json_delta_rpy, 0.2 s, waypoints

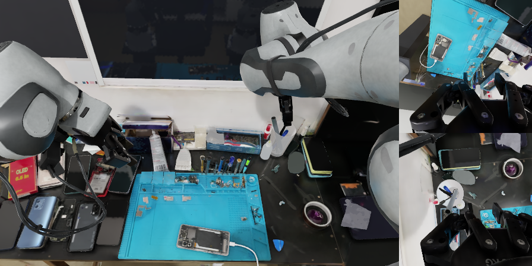R 513 -312 271, -3 -31 -95, -99 11 0, 40. L 339 127 305, 15 -41 -90, 94 33 0, 50. Camera -51 -39 827, 66 -1 -75, 1 -100 2

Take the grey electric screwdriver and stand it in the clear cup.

{"right": {"position": {"x": -1.1, "y": 0.4, "z": -1.1}, "rotation": {"roll": 0.3, "pitch": 0.1, "yaw": 0.0}, "grip": 0.45}, "left": {"position": {"x": 0.2, "y": 0.0, "z": 0.3}, "rotation": {"roll": 0.0, "pitch": 0.1, "yaw": 0.0}, "grip": 0.57}}
